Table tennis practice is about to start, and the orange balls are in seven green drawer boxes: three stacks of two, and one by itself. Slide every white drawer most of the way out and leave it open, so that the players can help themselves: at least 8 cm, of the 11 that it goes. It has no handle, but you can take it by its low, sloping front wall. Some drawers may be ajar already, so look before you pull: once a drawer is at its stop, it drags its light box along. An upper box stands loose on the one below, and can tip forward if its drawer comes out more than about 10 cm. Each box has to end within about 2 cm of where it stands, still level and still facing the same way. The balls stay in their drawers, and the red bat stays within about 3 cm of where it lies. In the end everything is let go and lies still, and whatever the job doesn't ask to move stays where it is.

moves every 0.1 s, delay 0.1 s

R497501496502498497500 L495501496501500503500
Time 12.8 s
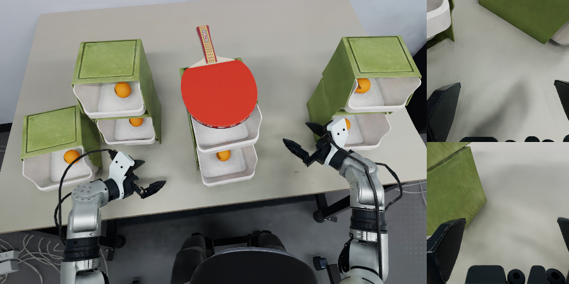C564 R556649333437531571578518560086e576641253 L463664309565553555572482433086e440640240

R494502491504496494500 L491502493502501507500
R488502482509492488487 L481501486505502514486
R484501475512489484487 L474498483508502520486
R480498468516486480480 L467495479511503525479
R477496464518485478486 L465491479513503527486
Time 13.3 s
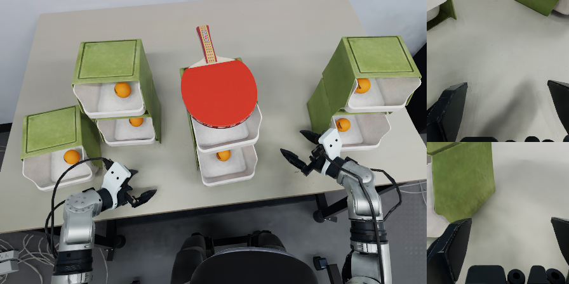C564 R552650326435534568573503568071e577642247 L457667302557561555572496431071e438638234

R475493462519484476479 L462487480514504529481
R474492462519484476485 L461484482514504530487
R474492463520484476480 L460481486514504531479
R474494463520484476487 L459480487513504531485
R473495467520483476490 L457478491513504531490
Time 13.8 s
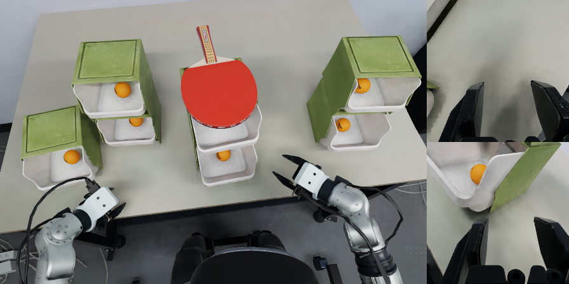C564 R540648309433541562549462579039e581641236 L441664292533570563561535429039e436631220

R472497470519483475500 L456478493512504532500
R472503477519484475500 L454479496512503532500
R473508481518485476500 L452481498511502532500
R476513490515487479500 L456483501510502528500
R479514496513488481500 L460486503508502525500
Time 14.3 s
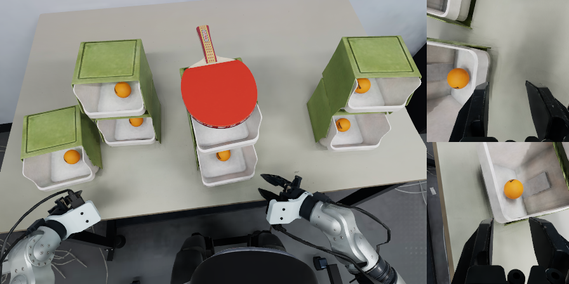C564 R527648298435549557509430571033e584638234 L424657290506566575533569436033e436627214

R485514500510492486500 L469490503506501519500
R490513501506494489500 L476494502504500514500
R495509501503497494500 L485495501502500508500
R498505501501499497500 L491496501501500504500
R500503499 L495497500
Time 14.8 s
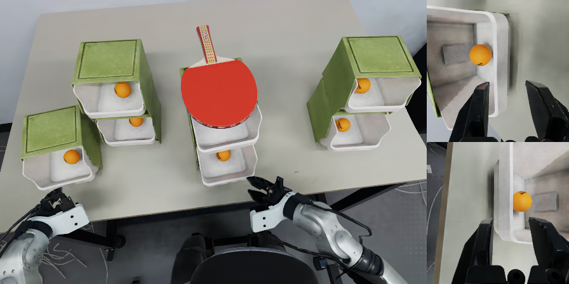C564 R520652297437554556488422561033e583639239 L414656291494561579516579441033e435626215

L496497500
L496497500
L496497499
L497498499
L498498500
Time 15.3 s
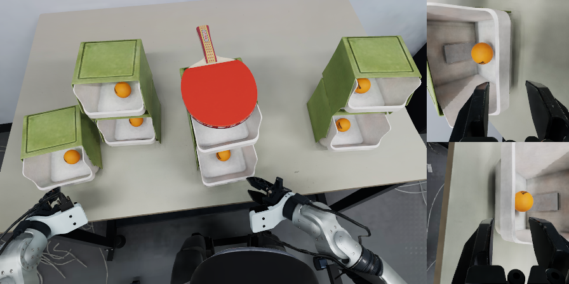C564 R520652297438554556488422561033e582639239 L413655291493560580515579441033e435626215

hold
hold
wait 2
R495505504 L498505505
R489509508 L496510511
R484514513 L496517517
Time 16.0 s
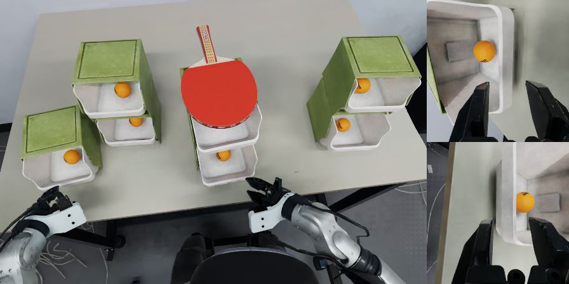C564 R518654298437554556488422561033e581640240 L412655293492559580515580442033e435626217

R483517515 L497521519
R485516514 L499520517
R488514512 L500518513
R493509509 L501513508
R496506506 L501509506
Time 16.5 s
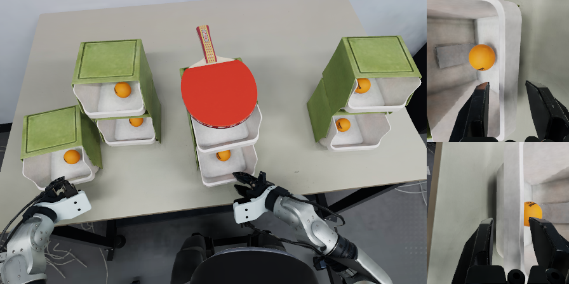C564 R512659303437554556488422562033e576644245 L411661299492560580516580442033e434628223

R498502502501501500495 L502505501499500500495
R499500499501501500495 L503502497499500500495
R501499493501500500495 L506500489500500500495
R502500487500500500495 L508500483500501500495
R503500483500499500495 L510499478501501499495
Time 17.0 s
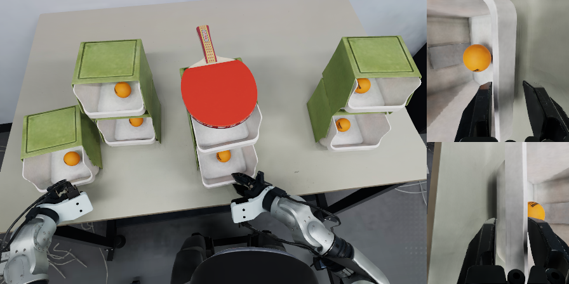C564 R512660302438554557489422561027e575644244 L411663297491561579515579441027e434628222

R504501481500500500495 L511499475501501499495
R504501480499499499495 L511498475501501499495
R504501480499500499495 L511495477502501500495
R503501484499499499495 L509495483502501500495
R502500487499500499495 L508495488502501500495
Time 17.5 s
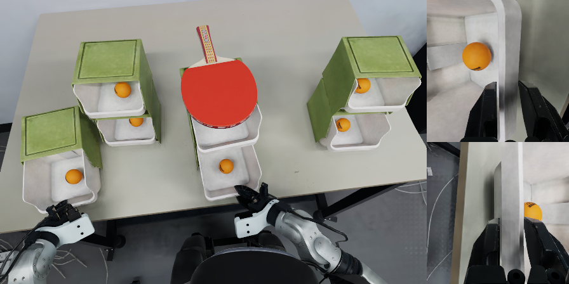C564 R514659295438553557489422561022e577644238 L414663286491561578515579440019e437627212

R501500493500500499495 L506496495502501500495
R501500496500500500508 L504496500502501500495
L503496503502502500495
L503497503502502500508
L503497503
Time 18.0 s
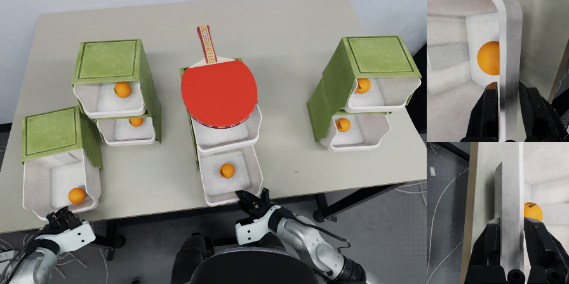C564 R514659292438554557489422561021e578643236 L415663283491562578515578440018e439627209

L502497503
L502497502
L501498501
L501498501
L501498501
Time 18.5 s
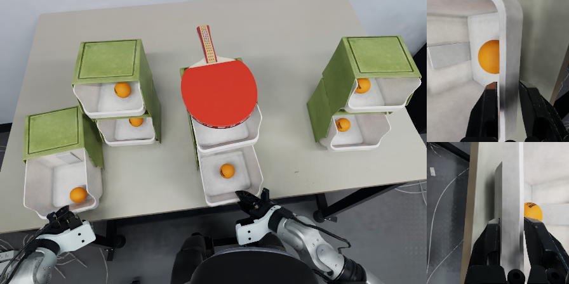C564 R514659292438554557489422561021e578643236 L415663283492561579514579440019e439627209

hold
hold
hold
hold
hold
R500500500500500500521 L500500500500499499521
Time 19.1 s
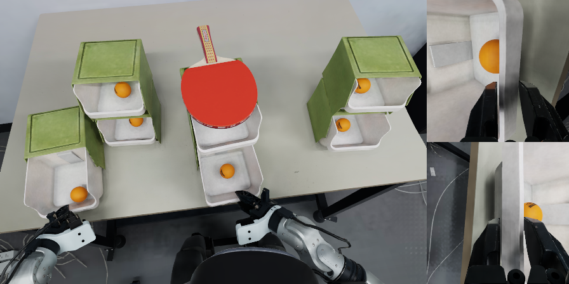C564 R514659292438554557489422561021e579643236 L416662283492560579514579441019e439627209

R501500500500500500521 L500500499500499500521
R502497497500499500513 L501500493498499500513
R505495494 L502497488
R508488490 L507491484
R509483487500497501500 L513485482
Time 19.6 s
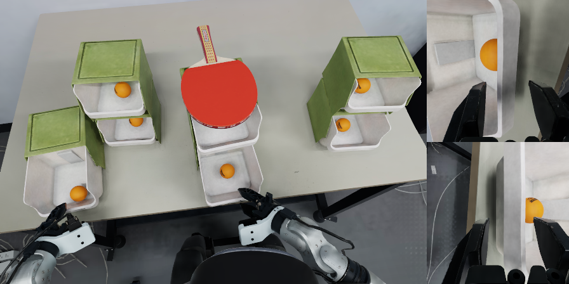C564 R517659291439555557489422562041e581641234 L416660281491560580515580442039e441626205

R507477487500493504500 L528481484502504501500
R505474489500488506500 L540478487505507502500
R502466493500485508500 L553484501505509504500
R501461496499484509500 L559490513503509505500
R501454502499486508500 L551501529498506505500
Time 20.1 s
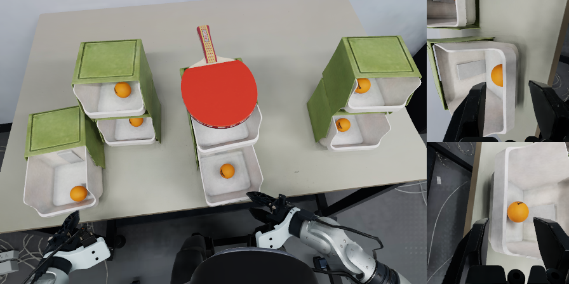C564 R520649287429552548484422561041e587633234 L431653277497555584509584446039e446625199

R501451506498488507500 L542508538495502504500
R502448514499494505494e502488526 L527512545493499503495
R503448519498498504494e500488530 L519515545492498502495
R503455527497503502493 L511515548492497501495
R503462532497505500500 L506516549492496501500
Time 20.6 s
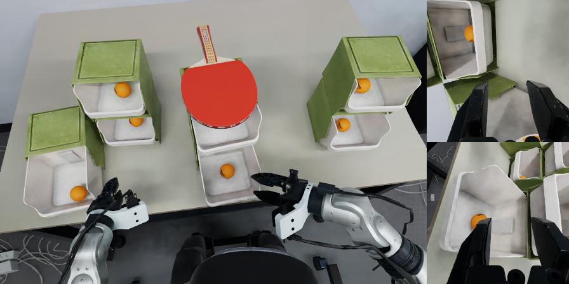C564 R520628291420546538482421558036e589626244 L447652297498555583503583445035e442637216

R501480536496505500500 L501514546493497501500
R500495538496505500500 L499513542493498501500
R499506531496503500500 L498510531495499501500
R500509524499503499500 L498507523496499502500
R501505513 L499506511497499502500
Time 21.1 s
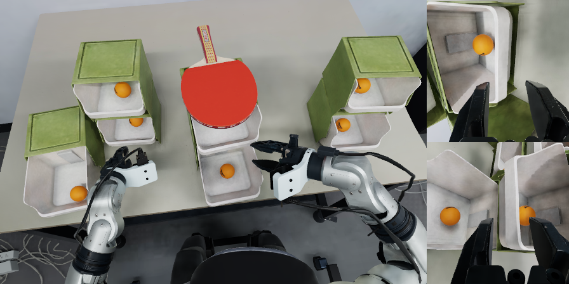C564 R519622306422547540486423563033e586623257 L448654317496560580506580440033e441640239

R501500507 L500503506
R501496504
R501495503
R501495503 L500498502
R501495503 L500498502
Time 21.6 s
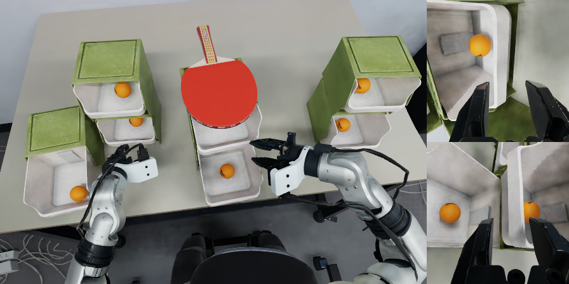C564 R520623307422548540486424563033e585624257 L448655318496561579506579439033e441640241

R501496503
R501497502
R500498501
hold
hold
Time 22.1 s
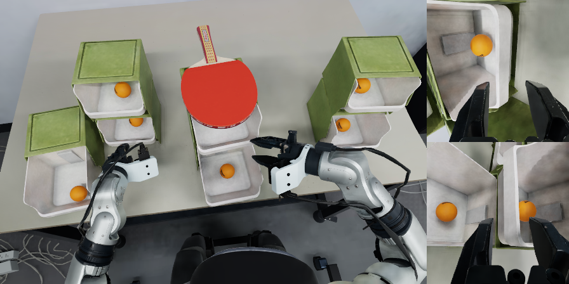C564 R520622307422547541486423562033e585624258 L448655319495561579505579439033e441640242

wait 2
R493504503 L499504506
R487507506 L499509513
R480512509 L498514519
R479515511 L499519521
R481515510 L499518519
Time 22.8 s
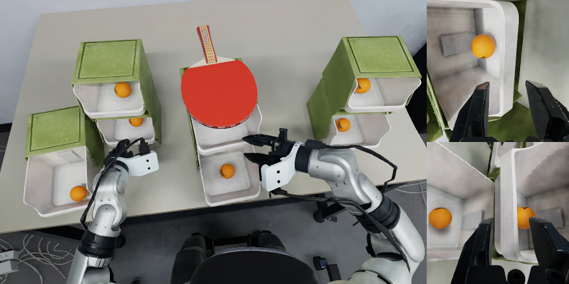C564 R514624310421546541487422561033e582625261 L447658325494561579505579440033e442640245

R485513508 L500516516
R491510506 L500511510
R494506504 L501507506
R498504500500500499495 L502503501500501500495
R499502497500500500495 L503501498501501500495
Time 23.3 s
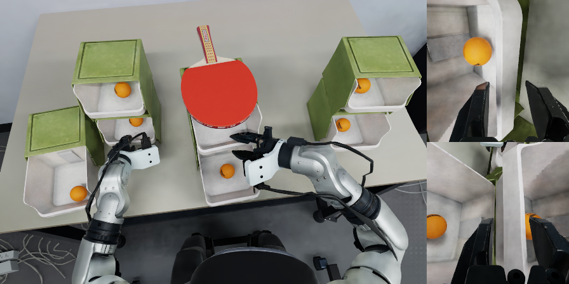C564 R510627312422547542486423562032e578627265 L446663329493562578505579439032e444641249

R500501492500500500495 L503500492501501500495
R502501488500500500495 L504499487501501500495
R504501484500500500495 L504499481500501499495
R505502481500500500495 L505500476500501499495
R505502478499500499495 L505500472500501499495
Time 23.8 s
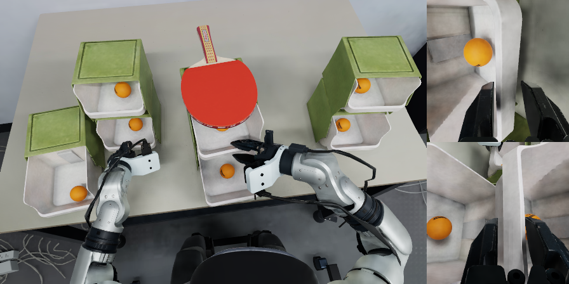C564 R510627309422546543487422561024e580627262 L447663324493560579504580440024e443641244

R506502476499500499495 L505500471500501499495
R506503475498499499495 L505500470499501499495
R506502475499499500495 L505501470499501499495
R504500478499500500495 L505500472499501500495
R504499480499500501508 L505498476500501500495
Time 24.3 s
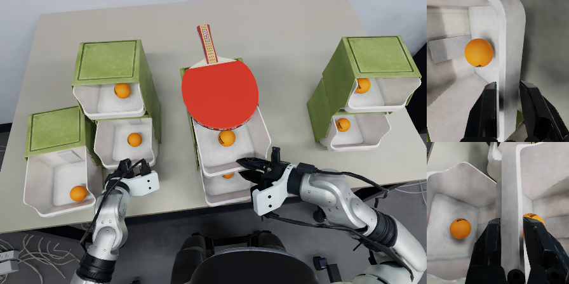C564 R513628299423547542486422561021e584627256 L448663312494561579504579439020e442642233

R503499486 L504497483500500500508
R502499490 L503496488
R500499495 L503496494
R500500497 L502497497
L502498499
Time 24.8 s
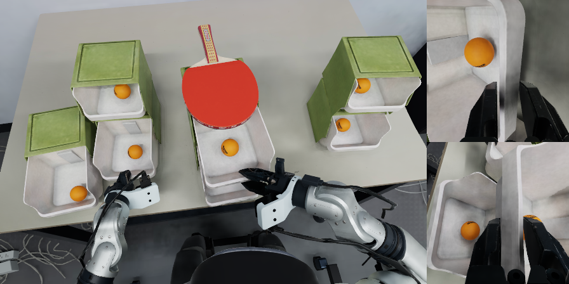C564 R514627294422547541486422561021e586627253 L448663305493562578505578438019e441641227

L502498500
L502499500
L502499500
L502499500
L501499500
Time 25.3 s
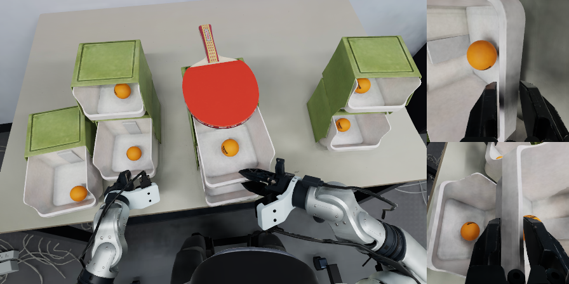C564 R514627294422547542486422561021e586627252 L448663305493562578505579438019e441641227

hold
hold
hold
hold
R501500500500500499521 L501499500501501500521
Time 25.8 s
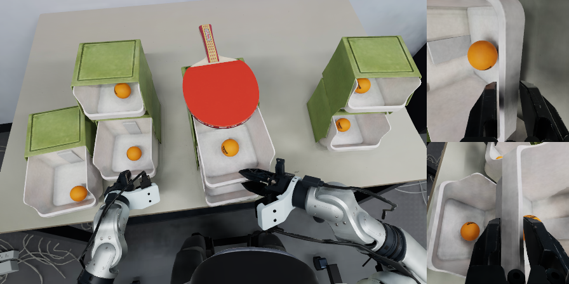C564 R514627294422547542486422561021e586627252 L449663305494562579504579439020e442641227

R501500500500500499521 L501499499500501500521
R503498497500500499513 L499501496499499499513
R505496496 L498500494
R511493493 L499497491
R514490491 L499494489
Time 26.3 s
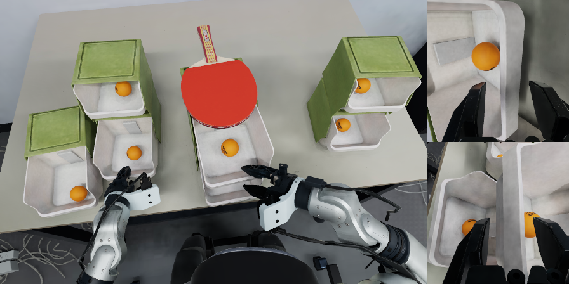C564 R515627293423547543486423562040e587626250 L449661304495560580503580440040e441641225

R519485488 L500487486498500500500
R523481487502498501500 L499483485497500499500
R531480487504496502500 L500479488495501498500
R537479489505495503500 L500478491493501497500
R548485495507500500500e501504466 L499477496492501496500
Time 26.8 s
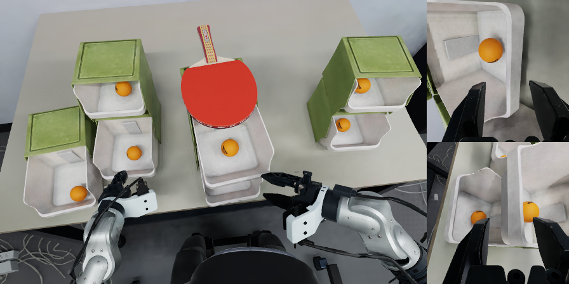C564 R526622287422547540486423562040e591625239 L450654299497562578503578438040e439637223

R555491499507504497500e499506470 L499476499492501496500
R560502506506511493500 L499476505494501496500
R562509512506516490500 L499476509496501497500
R563521518504520487500 L497477513499500497500
R561526521502521487500 L495479516500500497500
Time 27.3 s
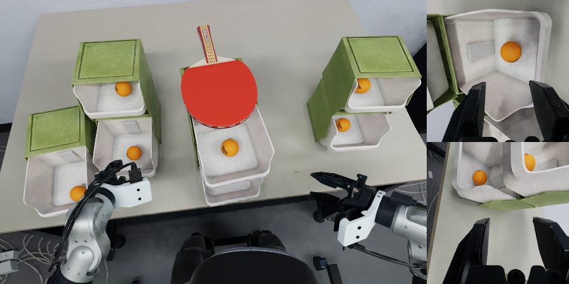C564 R550623289432550554488420559040e590628228 L451641302502566575502575434040e435632232

R558531524501521488495 L494480519502499497495
R556534525500521488495e498503500 L493481520502500498495
R553537528500519489494e499504506 L493483521501499499495
R550539529499518489500 L492484521501500499500
R547539531499517491500 L491485522e495481516
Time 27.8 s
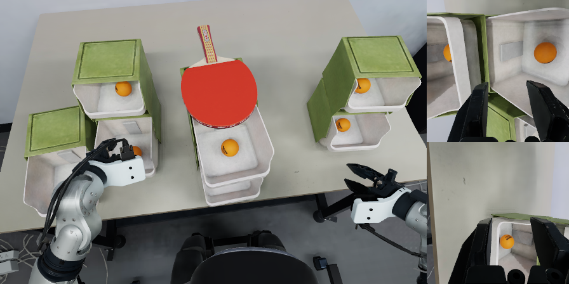C564 R574636301461557572494420560035e588631227 L450630311505561579503579439034e433628241

R545540531498516491500 L490486521500499499500e496480515
R538535529498512493500 L491487519
R532531526498510494500 L491490516498498498500
R521523518498506496500 L491494512498498498500
R514516512498504497500 L492497508498498499500
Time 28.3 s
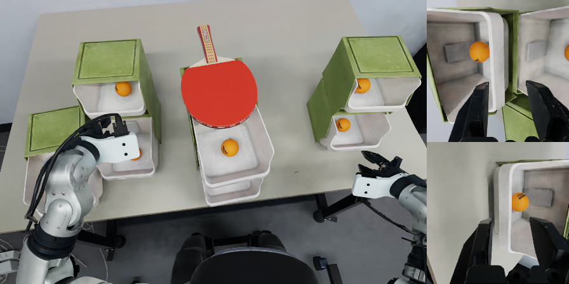C564 R591650314483560578499421561034e587633236 L448623320506559581503581441034e432621248

R506508506 L494499504
R502503503 L495499502
L495499500
R499497501 L495499500
R499497501 L495499500
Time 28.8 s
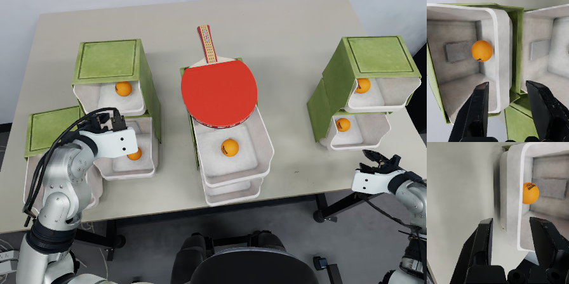C564 R594654316486562577499422563034e587633239 L448623321506559580503580440034e432620250

R499497501 L495499500
R499497501 L496499500
R499498501 L498499500
hold
hold
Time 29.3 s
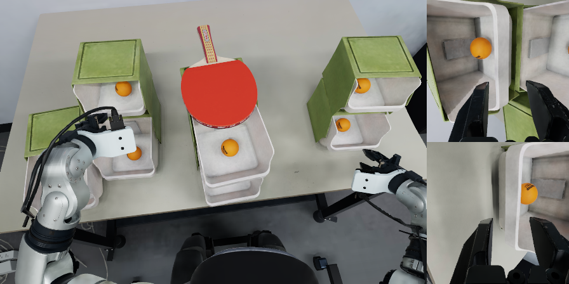C564 R594653316486562577498422563034e587632240 L447623321505560580504580440034e432620250

hold
R499503507 L500504507
R498508513 L501508514
R498515518 L502516521
R497522518 L501521523498500500500
R497522516 L500520520
R498521512 L500518517
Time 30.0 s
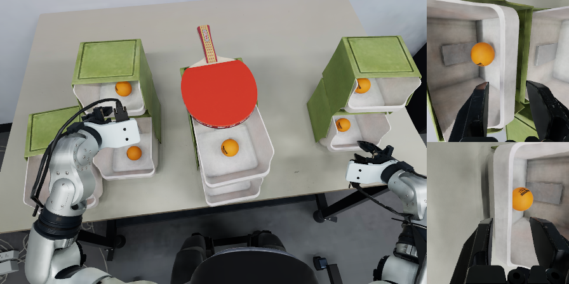C564 R593656324485560579498421561034e586632246 L447627328507560580506579440034e434621254

R498516507 L500513511
R498512504 L501509508
R498508500499500499495 L501504502500500501495
R499504498499499499495 L502502499501500501495
R499503493500499499495 L503500492501500501495
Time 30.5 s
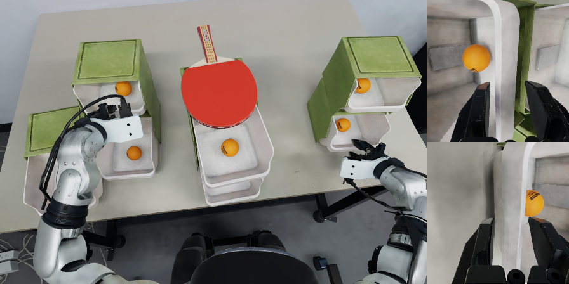C564 R592660326486562578498422562031e585632250 L447631331506561579506578438031e435622256

R500502490499500500495 L503499487501500501495
R500500486500500500495 L504499481501501501495
R500501484499500500495 L504500477500501500495
R501501481500500500495 L504500473500500500495
R501501479499500500495 L505500471500500499495
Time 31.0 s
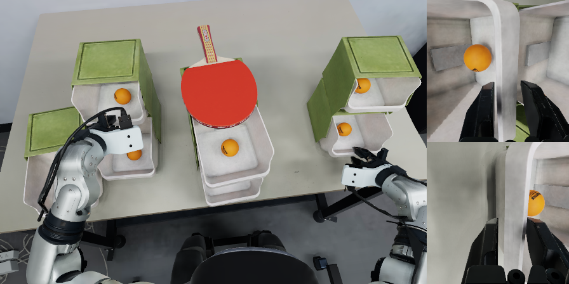C564 R592660321486561578498421561023e586633244 L447631324505560580504580440023e434623250

R501502479499500500495 L506499471500501499495
R501502479499500500495 L506496472501501500495
R501502480499500500495 L506495475501501500495
R501501482499500501495 L505494477502501500495
R501500487499500501508 L504494484502501500495
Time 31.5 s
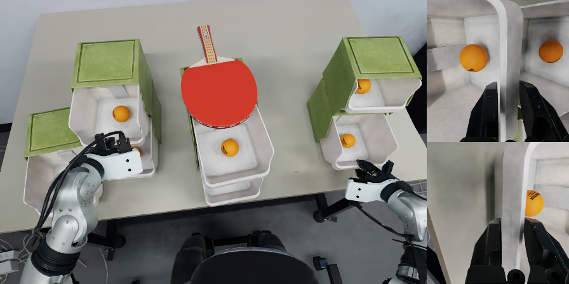C564 R593660313486561578497421562020e586634236 L448632312505562578505578437018e432625241

R501500490 L503494489503501500508
R500501494 L502494496503500500500
R500501496 L501495499503500500500
R500501498 L501497500
R500501498 L501497501
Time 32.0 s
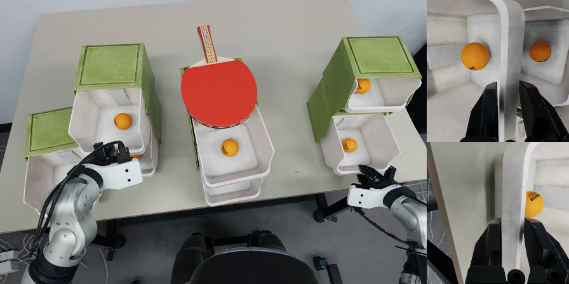C564 R593660310486562577497422562020e587634233 L449631308506562578506578437019e432626238

L501497501
R500502499 L501497501
L501498501
L500498501
L499498501
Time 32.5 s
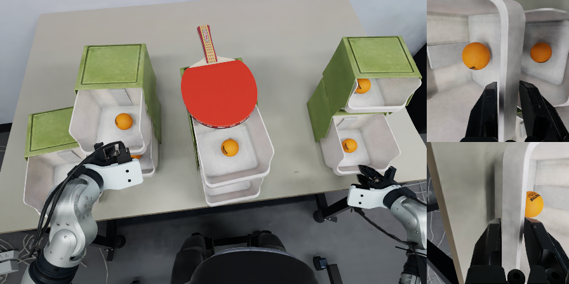C564 R593660310486562577497422562020e586634233 L450631308507562578505578438019e432626238

hold
hold
hold
L499500500500500501508
L499498500500499500490
L500498500
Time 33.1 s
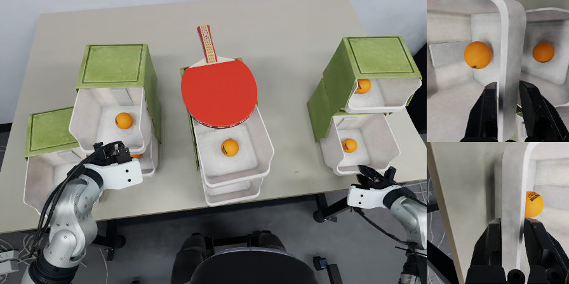C564 R593660310485561578498421562020e586634233 L450630308506561579505579439020e432626238

L500497500
L501496500
L500497501
L500498502
L499499505500499500490
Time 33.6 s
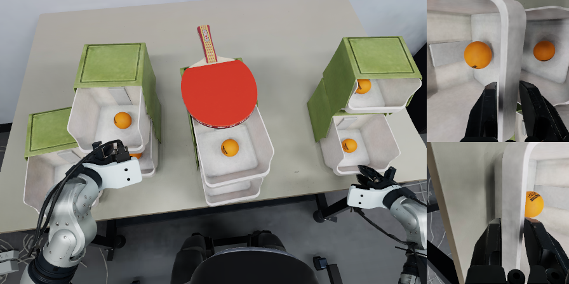C564 R593660310485561578498421562020e586634233 L449630308505561579506579439019e431625239

L498499507
L497500508500498500490
L495500508
L496499507500498501490
L496499506
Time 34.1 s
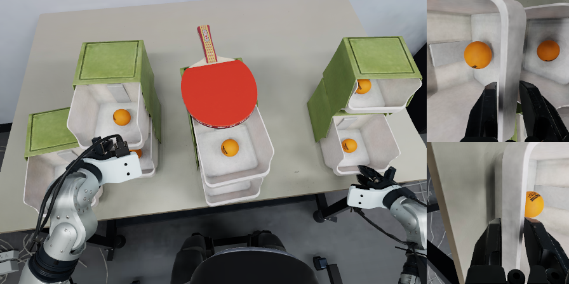C564 R593660310485562577498422562020e586634233 L448630311504561579507578438019e431625240

L498500503
L498501502
L499501501
L500502501
L499502501
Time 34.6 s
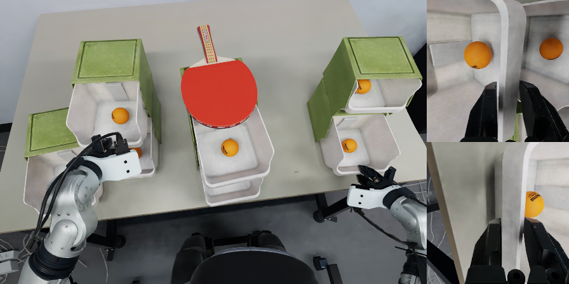C564 R593660310485562577498422562020e586634233 L448630312503561579507579439019e431624241

hold
hold
hold
hold
L500503500500499500508
L500504500
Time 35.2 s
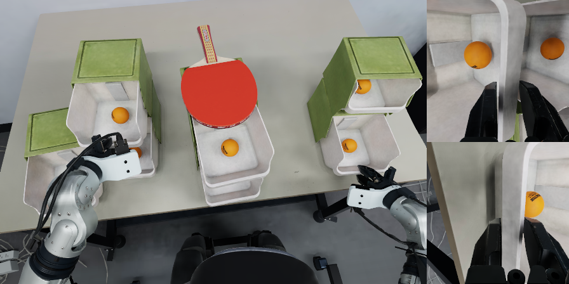C564 R593660310485562577498422562020e586634233 L448630312503561580507579439019e431625241

L500504498
L501503495
L501503493
L502502492
L502500494
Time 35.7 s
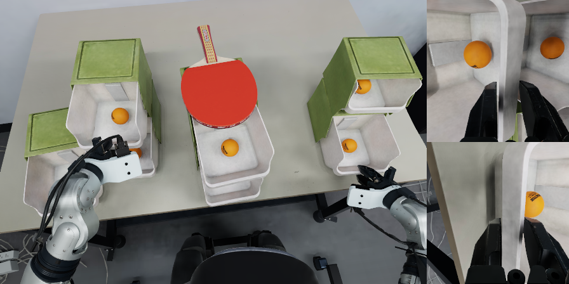C564 R593660310485562577498422562020e586634233 L447631311502559580507580441020e432625240

L501499497
L501499498
hold
hold
hold
